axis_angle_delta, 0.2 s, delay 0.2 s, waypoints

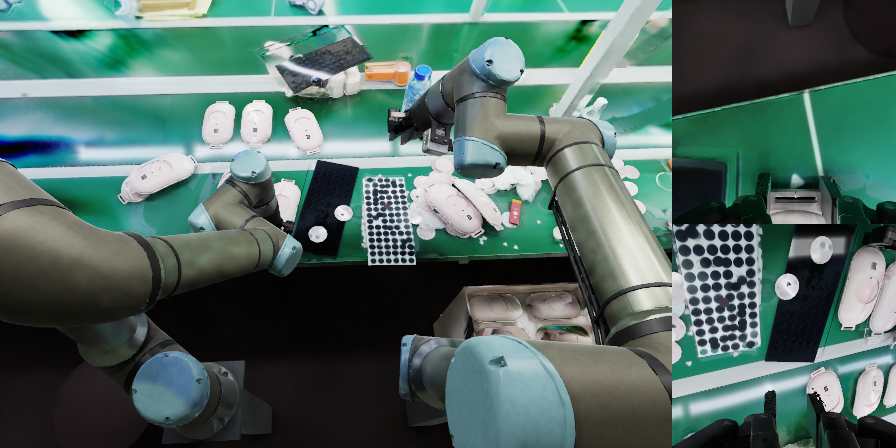R 484 -139 290, 35 31 -88, 2 94 34, 25. L 388 171 12, 0 0 -100, 20 98 0, 37. Camera -101 28 948, 49 -3 -87, -4 -100 1

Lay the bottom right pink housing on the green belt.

right position: 5.4 11.1 -6.2; rotation: 0.91 0.41 0.00 13.6; gripper: 2.4
left position: 0.5 0.4 6.5; rotation: 0.10 0.21 0.97 0.8; gripper: 0.0
